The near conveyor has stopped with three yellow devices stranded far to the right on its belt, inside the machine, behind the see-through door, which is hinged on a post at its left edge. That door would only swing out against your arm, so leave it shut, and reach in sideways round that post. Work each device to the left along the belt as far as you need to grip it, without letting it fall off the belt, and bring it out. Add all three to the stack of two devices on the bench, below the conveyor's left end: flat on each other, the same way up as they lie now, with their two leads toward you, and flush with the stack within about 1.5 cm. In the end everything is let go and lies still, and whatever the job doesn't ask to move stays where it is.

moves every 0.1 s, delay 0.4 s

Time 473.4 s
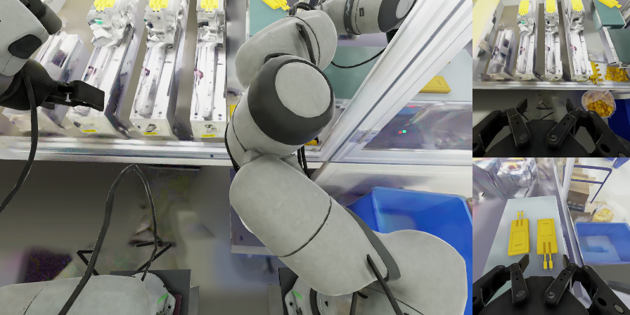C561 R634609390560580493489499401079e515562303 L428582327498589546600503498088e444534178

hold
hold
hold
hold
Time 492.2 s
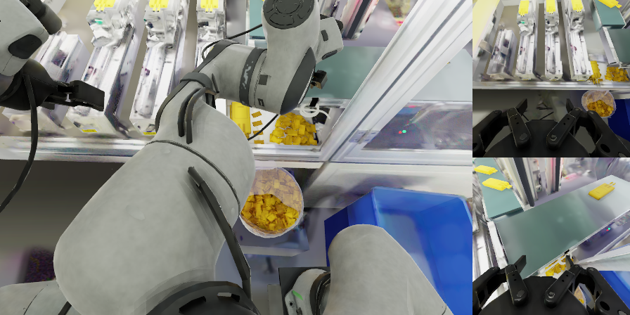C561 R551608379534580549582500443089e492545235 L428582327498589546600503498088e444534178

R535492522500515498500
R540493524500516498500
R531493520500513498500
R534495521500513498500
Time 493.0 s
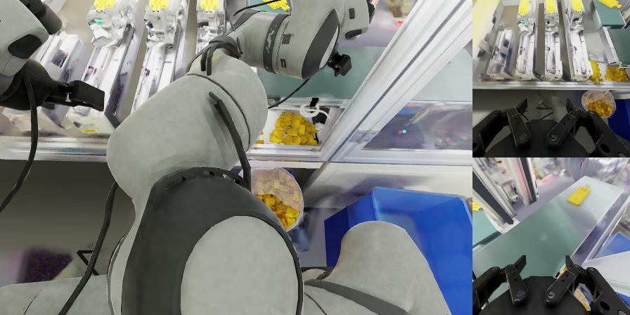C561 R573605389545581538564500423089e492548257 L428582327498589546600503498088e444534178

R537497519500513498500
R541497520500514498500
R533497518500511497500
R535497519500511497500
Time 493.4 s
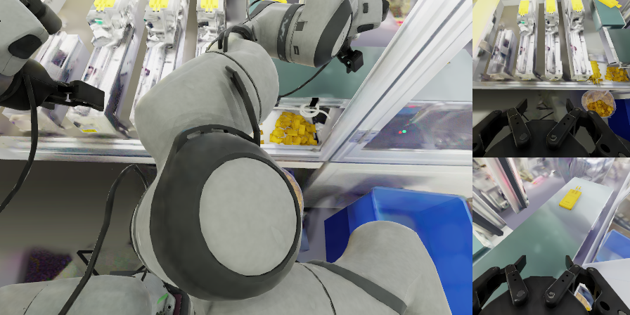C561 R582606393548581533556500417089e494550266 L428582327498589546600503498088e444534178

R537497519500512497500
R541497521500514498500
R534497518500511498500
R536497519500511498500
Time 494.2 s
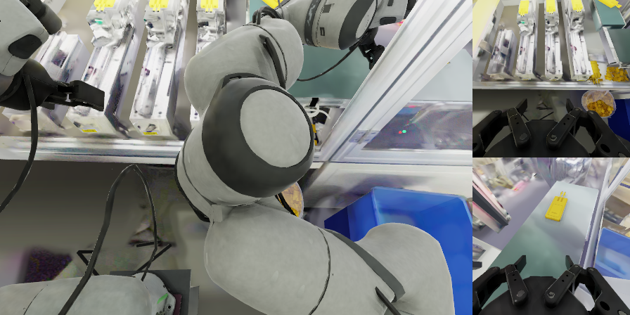C561 R606608400554581522537500407089e503555286 L428582327498589546600503498088e444534178

R537496520500512498500
R538495521500512498500
R533495519500511498500
R530494518500509498500
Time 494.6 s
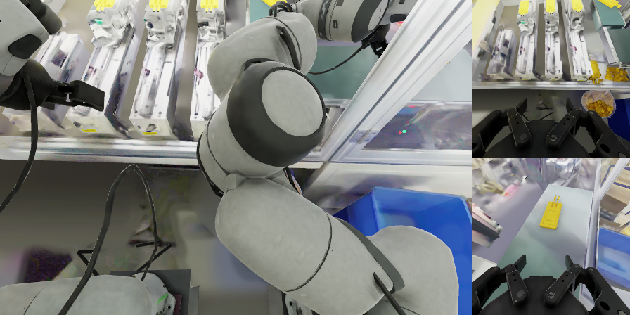C561 R615609403556581516529499404089e509557294 L428582327498589546600503498088e444534178

R524494516501508497500
R520493515501508497500
R517493514501507497500
R514492513500506498500
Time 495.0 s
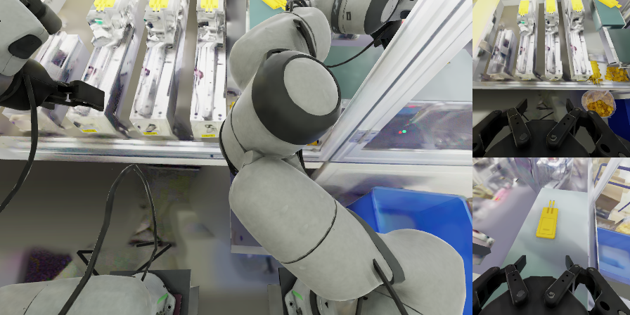C561 R626610407557581511520499402089e516560302 L428582327498589546600503498088e444534178

R513492511500505498500
R511491511500505498500
R511491510501505498500
R510491510501504498500
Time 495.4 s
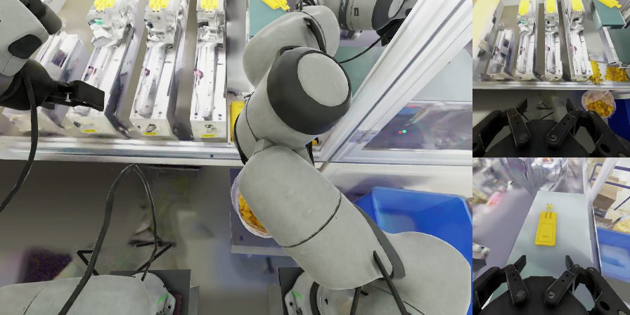C561 R631611409559581508514499401089e521562306 L428582327498589546600503498088e444534178

R509491509501504498500
R507491508501503498500
R504491507501503498500
R502491506501502498500
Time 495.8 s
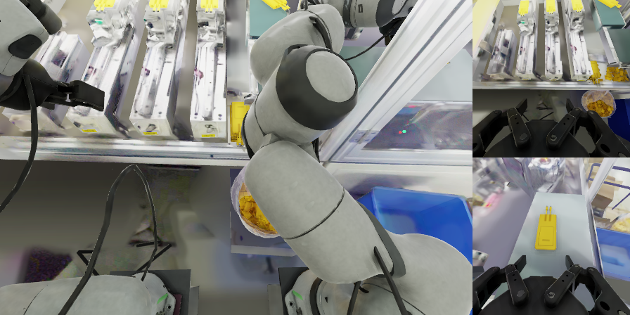C561 R634611410559581506511499401089e524563308 L428582327498589546600503498088e444534178

R501491506
R501491505
R501490505
R501491505
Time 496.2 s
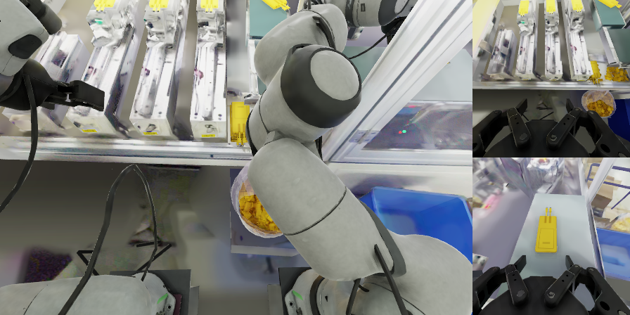C561 R636611411559581505510499401089e525564309 L428582327498589546600503498088e444534178

R501493503
R501495501
R501497500
R500498499
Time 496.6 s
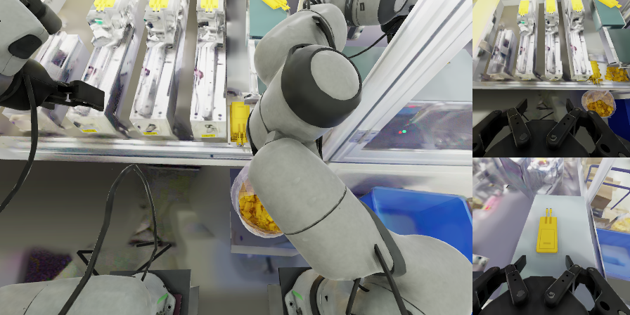C561 R636610412560580505509499400089e526564310 L428582327498589546600503498088e444534178

hold
hold
hold
hold
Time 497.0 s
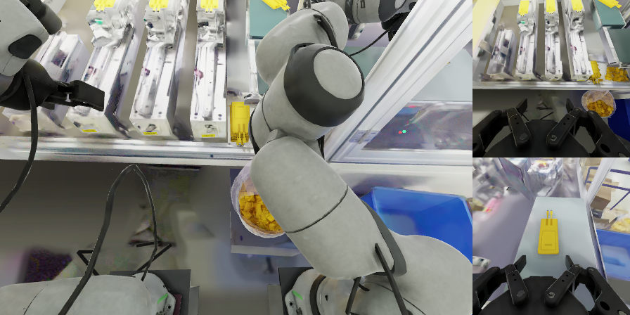C561 R636609412561579505509500400089e527564310 L428582327498589546600503498088e444534178

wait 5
R507511500
R516523501
R523532502
R528537504
R528533507
R526528509502498498500
R520521511502498498500
R515516512502497498500
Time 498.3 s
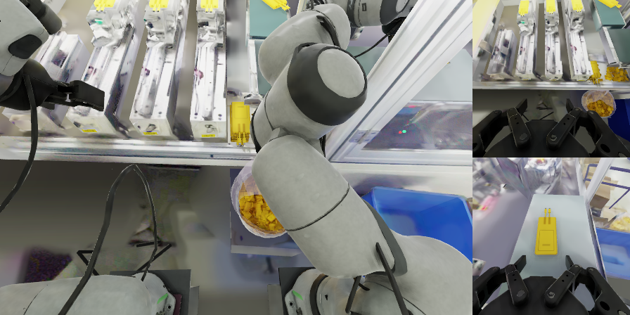C561 R639615411559581502507498400089e528565311 L428582327498589546600503498088e444534178

R511511513502497498500
R509509513503497498500
R509508512503497498493
R509507511503497498493
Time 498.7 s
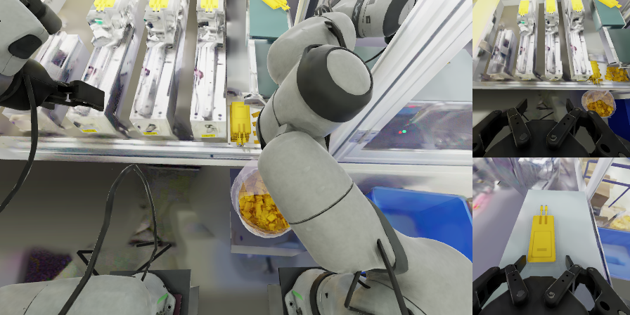C561 R644621410559581501506497400089e531566313 L428582327498589546600503498088e444534178

R509507511503497498468
R509507510502497498474
R509507510502497498476
R508507508502498498486
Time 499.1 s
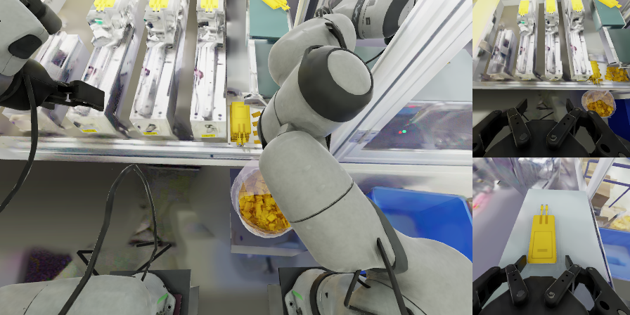C561 R644621410559581501506497400081e532567313 L428582327498589546600503498088e444534178

R506507506501499499487
R503507503500499499487
R501507501500500500487
R499507500
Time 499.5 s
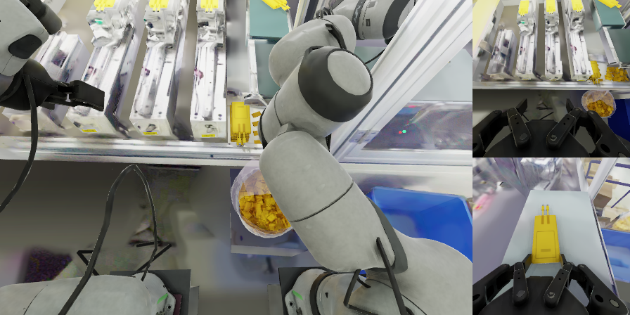C561 R646621412560580504508499400069e532568314 L428582327498589546600503498088e444534178

R498507499
R498507499
R498507499
R489505498500503501490
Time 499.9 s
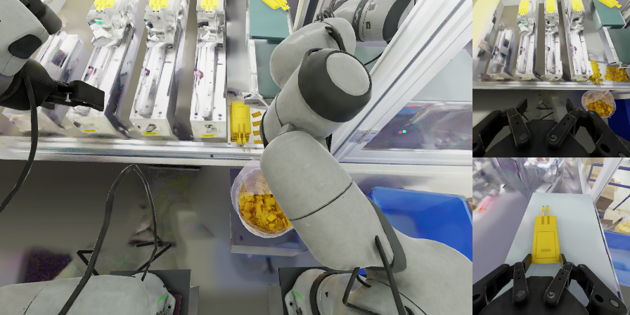C561 R647621413561579505509499400068e533569314 L428582327498589546600503498088e444534178

R479502498500506501490
R464502497500510501490
R450502495500514502490
R448502493499514502490
R500500500500500500490
R500500500
R511500499
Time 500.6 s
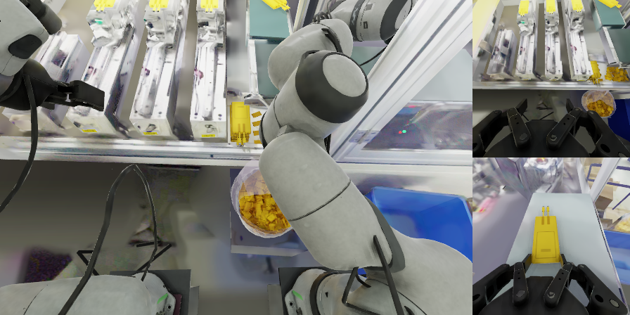C561 R643621415562579504506500400069e532570314 L428582327498589546600503498088e444534178

R509500498
R506500498
R502500498
R499500498
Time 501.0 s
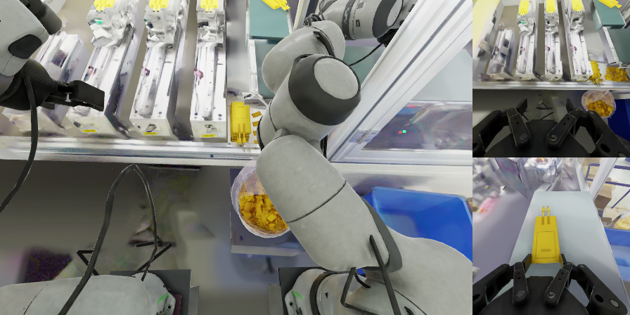C561 R642621416562578504506500400069e531571314 L428582327498589546600503498088e444534178

R498500497
R498500497
R498490497
R497480497
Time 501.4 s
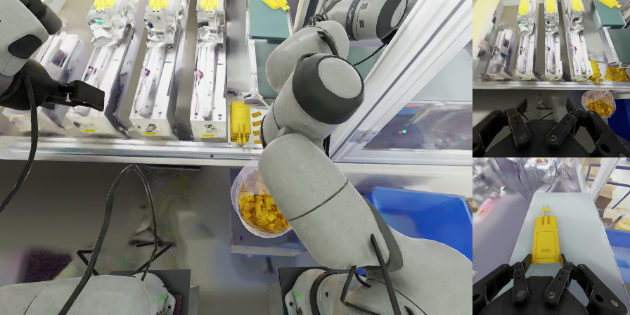C561 R644621416562578504506501400068e532572315 L428582327498589546600503498088e444534178

R483478496500505500490
R468475495500509500490
R454475493500513500490
R446475490499516499490
R451477489499516498490
R455478488499517497490
R458478487499518496490
R464478486498517495490
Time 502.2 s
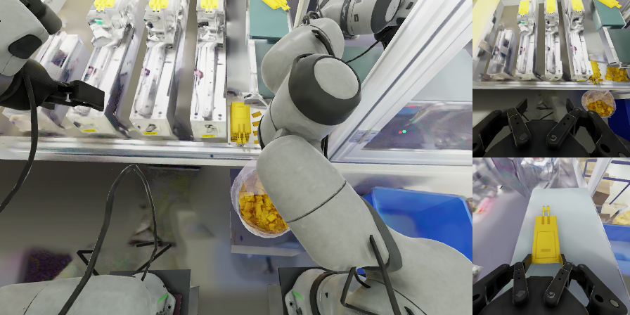C561 R634621416560580501499501400068e530571314 L428582327498589546600503498088e444534178

R462478487498517494490
R460478487498518494490
R463477487499517494490
R460476487499517494490
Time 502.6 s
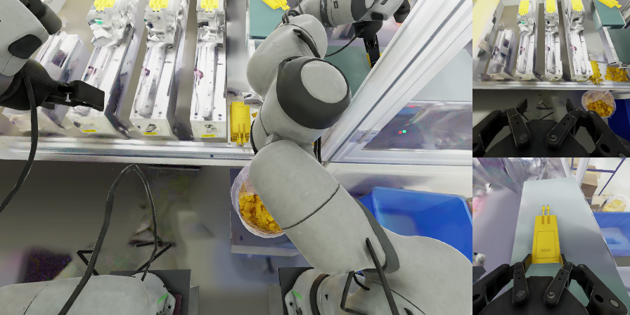C561 R619621415557582492486501401068e527571312 L428582327498589546600503498088e444534178

R461476487499517494490
R464475487499516494490
R470478489499514494490
R478480490499512494490
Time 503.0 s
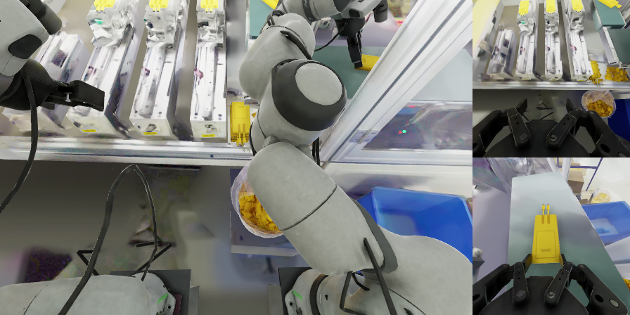C561 R607621414556582484473500404068e526572312 L428582327498589546600503498088e444534178

R485482490499511494490
R489484491499510494490
R492484491499509494490
R494487491499507495490
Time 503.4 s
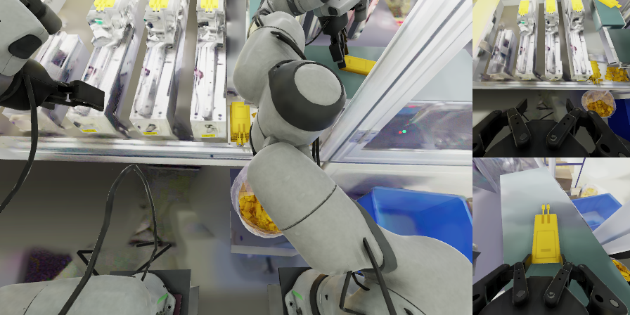C561 R594621413554581477462499408068e527573313 L428582327498589546600503498088e444534178

R496490491499506496490
R497493491498505496490
R497496491498505496490
R496498491498505496490
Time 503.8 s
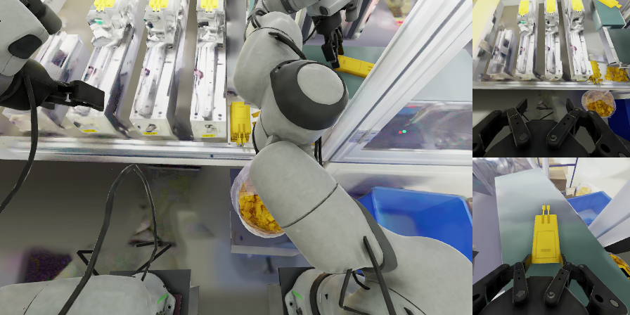C561 R592621413554581475458500409068e528573313 L428582327498589546600503498088e444534178

R496498491498505497490
R496498491498504497490
R496498491499504498490
R497498491499504498490
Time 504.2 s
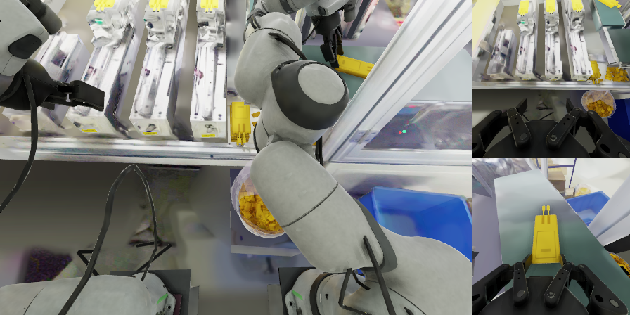C561 R592621413555580475457501410068e528574313 L428582327498589546600503498088e444534178

R497498491499504498490
R497498491499504498490
R497498491499504498490
R496498491499504498490
R497498491499504498490
R497498491499504498490
R497498491499504498490
R497498491499504498490
R497498491499504498490
R497498491499504498521
R497498491499504498521
R497498491499504498521
R497495491499504497512
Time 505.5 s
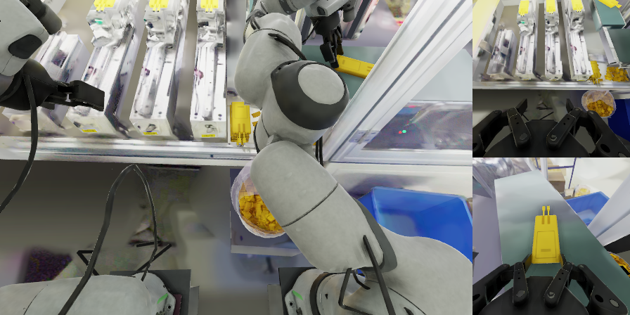C561 R592621413555580475457501410068e528574313 L428582327498589546600503498088e444534178

R497490493500504498500
R497487495
R498486497
R499489498
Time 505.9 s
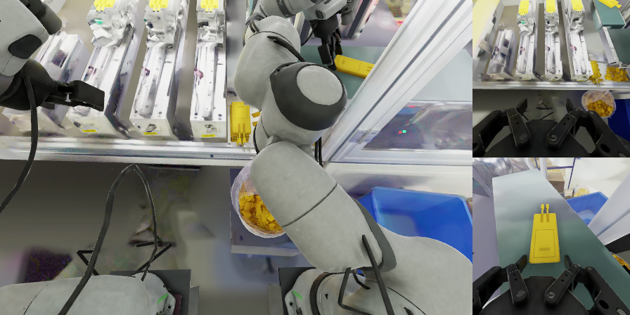C561 R592624412555579473456500410089e528575314 L428582327498589546600503498088e444534178

R500494499
R500497499
hold
hold
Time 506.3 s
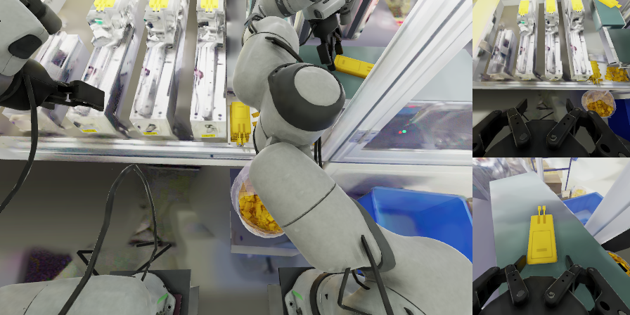C561 R591622411555578472454501411089e528575313 L428582327498589546600503498088e444534178

R500491500
R499482500
R499472501
R500465502
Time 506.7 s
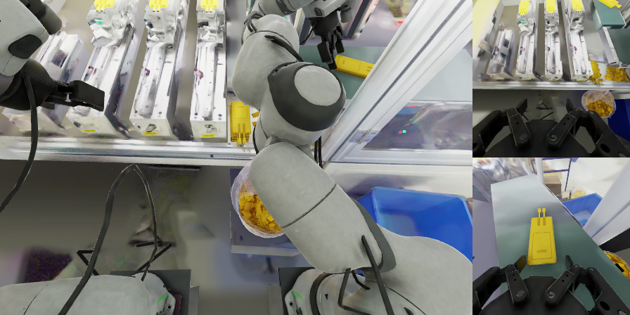C561 R591620410556578472453501412089e528574313 L428582327498589546600503498088e444534178

R501473502
R503484503
R503494503
R503500502
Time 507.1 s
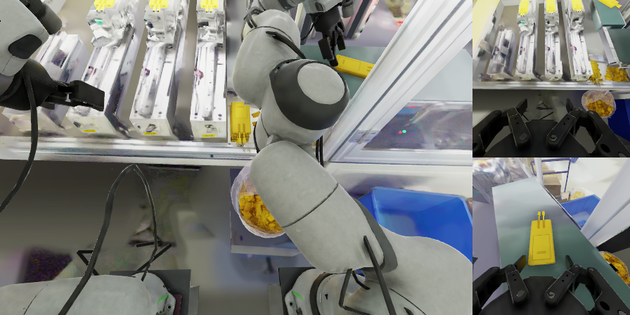C561 R590614410556578471453501412089e528572313 L428582327498589546600503498088e444534178

R503503502
R503503502
R503503502
R503503502
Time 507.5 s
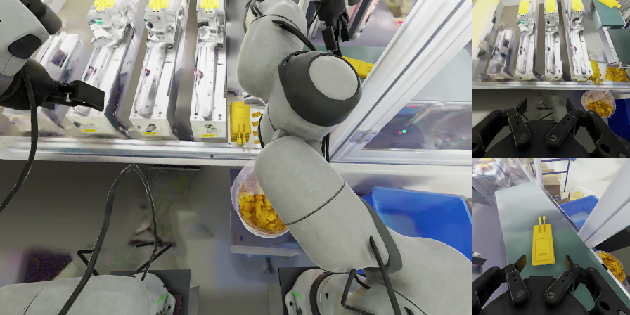C561 R590610410555579472453501412089e530569313 L428582327498589546600503498088e444534178

R503503501
R501503501
hold
hold
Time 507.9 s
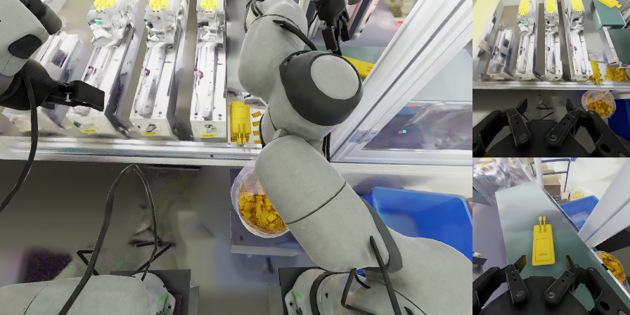C561 R591610410555579472453501412089e531569314 L428582327498589546600503498088e444534178

hold
hold
hold
hold
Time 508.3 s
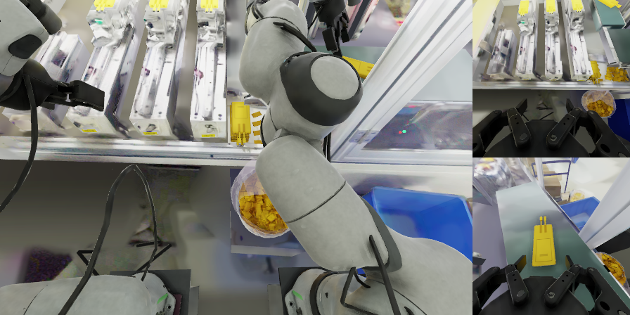C561 R591611410556578471454500411089e531570314 L428582327498589546600503498088e444534178

R510499501500496501460
R520500503500492501460
R534501506501488501460
R544503507502484501460
R538503505502486501460
R538504503502486501460
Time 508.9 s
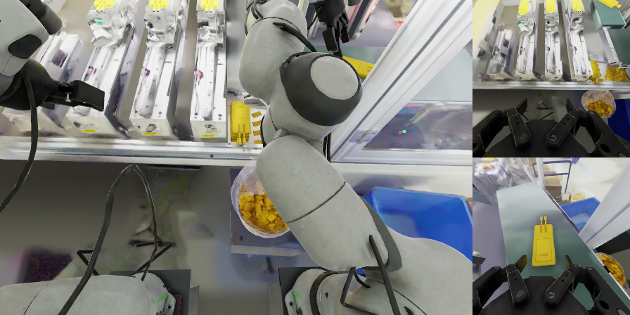C561 R592610411556578472456499410077e531570314 L428582327498589546600503498088e444534178

R538504504502484501460
R534504505503485501463
R538504505503484502472
R540505505502483502482
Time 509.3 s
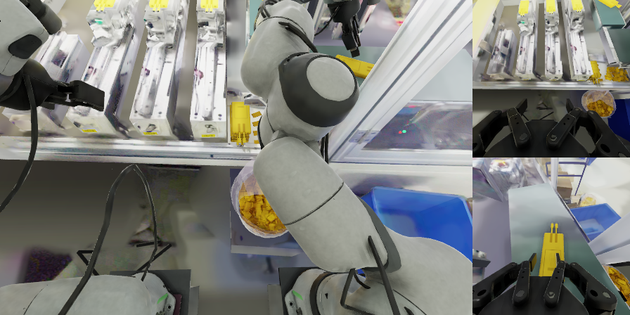C561 R605611413559578479469498405038e529570313 L428582327498589546600503498088e444534178

R534504504502485502491
R528515503503488502500
R522525504503489502500
R513532504503492502500
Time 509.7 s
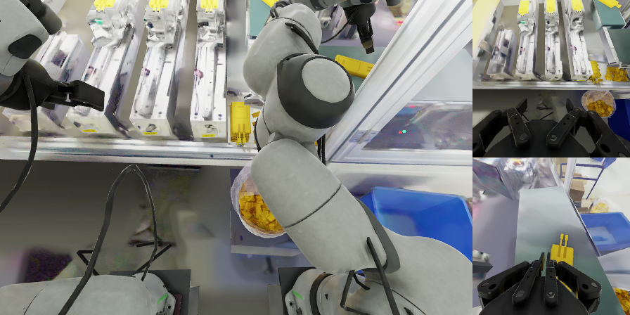C561 R619611415561578489486497401000e528570313 L428582327498589546600503498088e444534178

R506534503503495502500
R500524497503497501500
R496514493503498500500
R495506482503499499500
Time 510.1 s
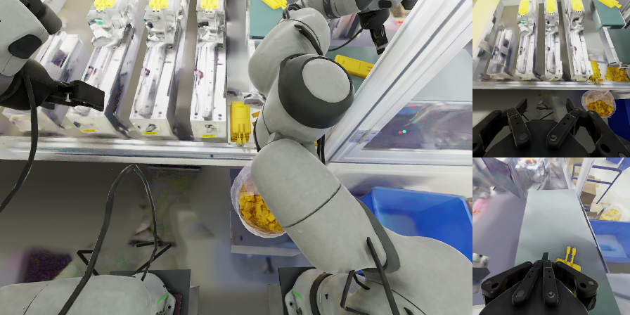C561 R626615415561579494495497400000e528571313 L428582327498589546600503498088e444534178

R493503473503500499500
R490501462503505499500
R487500455503510500500
R489500464504509500500
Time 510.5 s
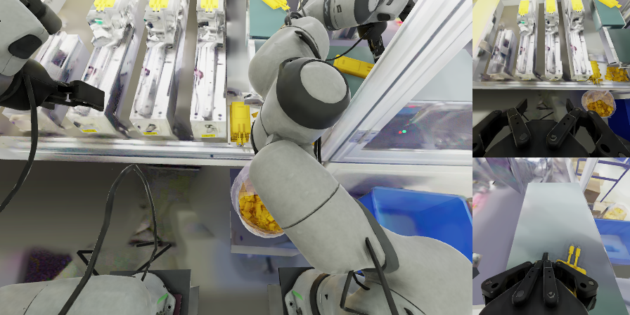C561 R626621413560580495496496400000e525572311 L428582327498589546600503498088e444534178

R484501462503511500500
R480502458503514500500
R482502465502512500500
R477501464502512499500
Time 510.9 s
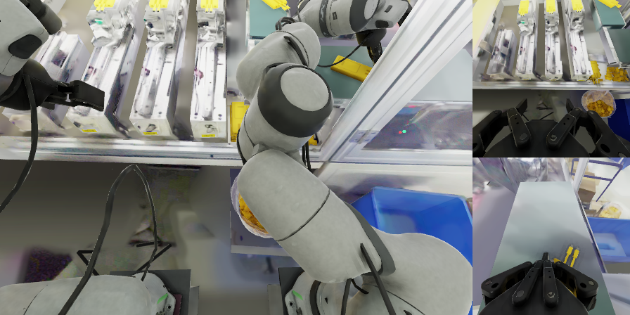C561 R623621404560580492491497400000e518571307 L428582327498589546600503498088e444534178

R473501462502513498500
R479500468501511498500
R474500467501511497500
R471499466501511497500
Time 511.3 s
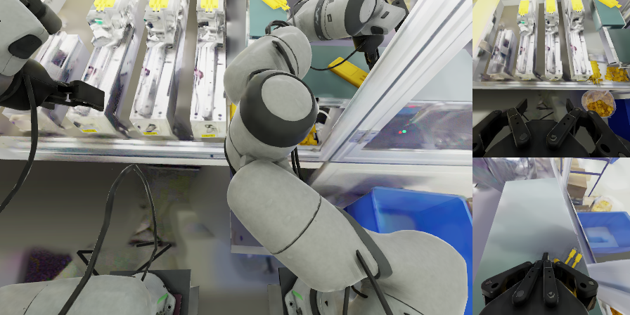C561 R618621397558581488483498402000e513571303 L428582327498589546600503498088e444534178

R478499471500510497500
R473499473500509496500
R468499474500509496500
R476499478500508496500e482501481
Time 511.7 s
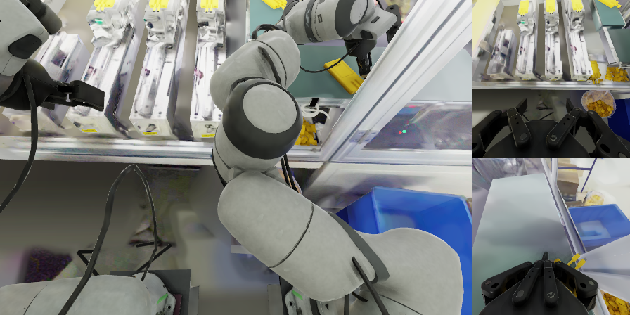C561 R609622390555582483474498403000e507571299 L428582327498589546600503498088e444534178

R470499480501507496500e481501479
R466499481501506497500
R473499484501505498500
R468499486500504498500
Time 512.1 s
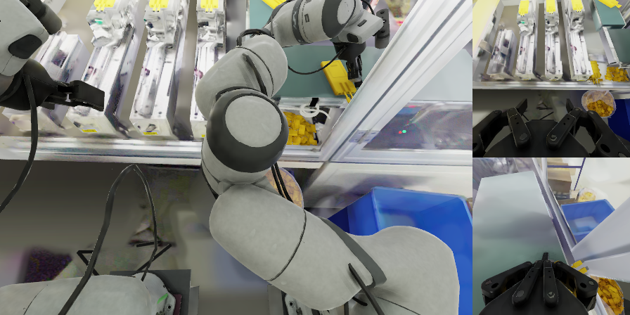C561 R600622385555581480468498405000e503571294 L428582327498589546600503498088e444534178

R465499488500504498500
R464499491500503498500
R463499495501502498500
R471498497501502497500
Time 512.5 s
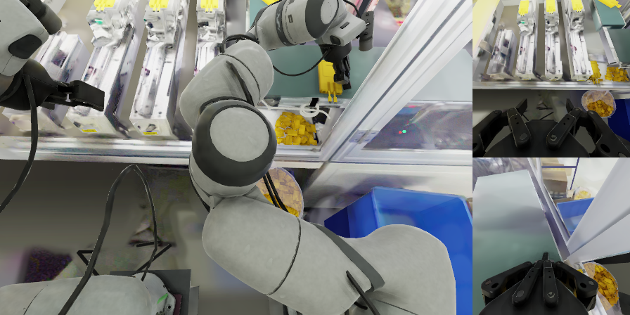C561 R589622383555581479466498406000e498571289 L428582327498589546600503498088e444534178

R479498497501502497500
R492487495500502497500
R501476494500503498500
R502472493500496498540
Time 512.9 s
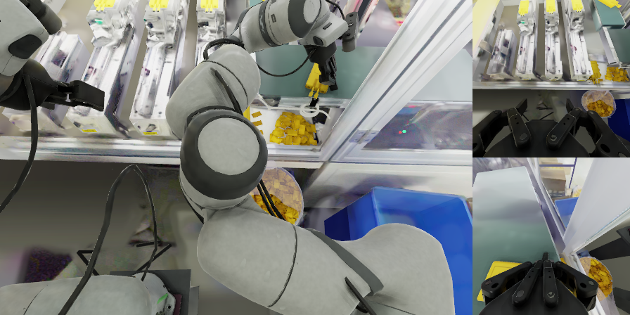C561 R579622383555581479466498406000e496571286 L428582327498589546600503498088e444534178

R499473492500489499540
R493481491500482499540
R490489490501477499540
R489495489501473499540
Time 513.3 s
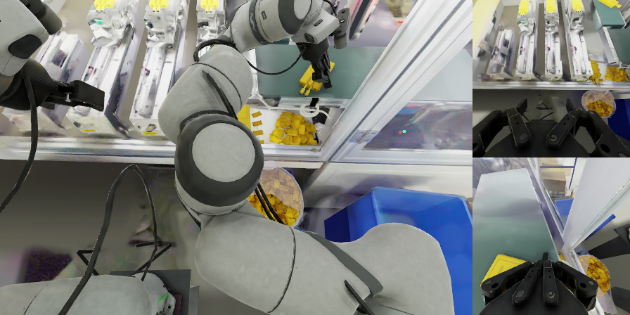C561 R577617383556580480467499406003e494570283 L428582327498589546600503498088e444534178

R489499489501472500540
R490500489501472501540
R491500490502472502540
R491500491502472503532
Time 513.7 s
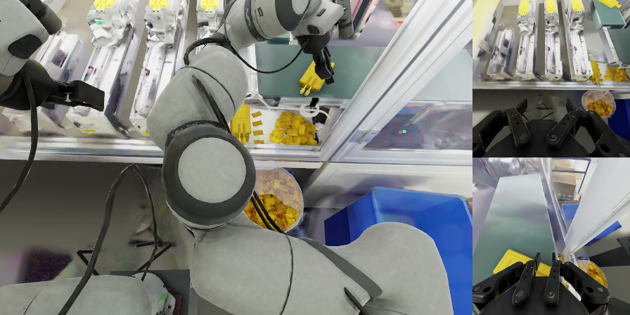C561 R574611383561579492490498401044e490569275 L428582327498589546600503498088e444534178

R495501492502480503523e497474462 Le500500500
R499503492502488503513e503470473 Le500500500
R497503494502486503500
R500503495501488502500e507467479 Le500500500
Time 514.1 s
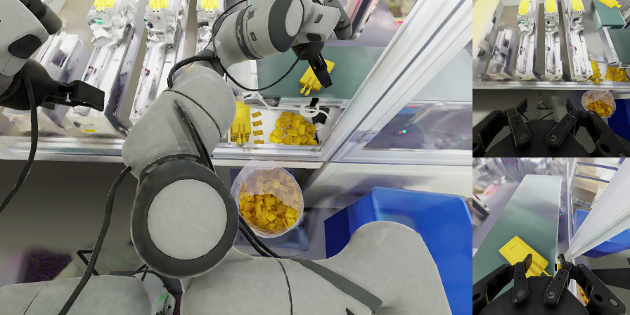C561 R570610382562578507515497401075e487567265 L428582327498589546600503498088e444534178

R496503494501483502500
R493504493500479502500
R489504492500474501500
R488504490500472502500
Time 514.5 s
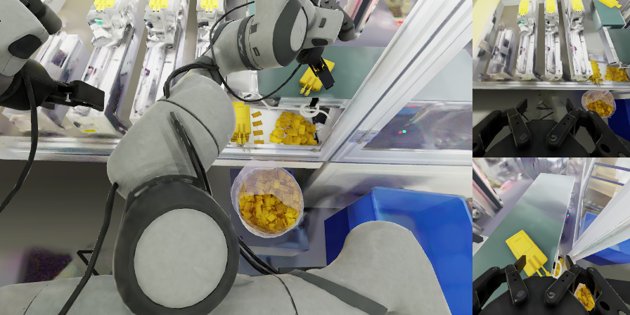C561 R569609381559579516528499404089e486562257 L428582327498589546600503498088e444534178

R487504489501472502500
R487504489501472503500
R492505490501480503500
R493505491501481503500
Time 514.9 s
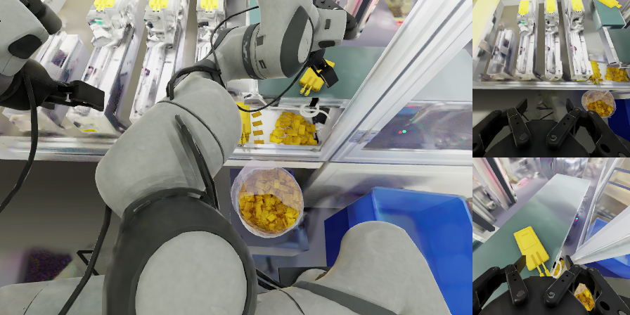C561 R566608381555579528549497413089e488555250 L428582327498589546600503498088e444534178

R494505493501482503500
R494504494501483502500
R493504493501482502500
R492504493501481502500
